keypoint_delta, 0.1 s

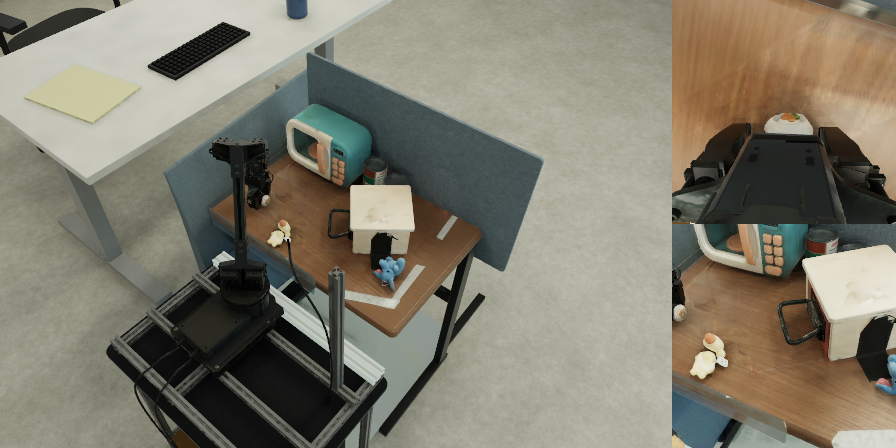R -198 1022 1039, 0 100 -1, 39 1 92, 49. Camera 1041, 0 73 68, 100 0 0

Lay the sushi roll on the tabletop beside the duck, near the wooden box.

R502505499502500504498500494
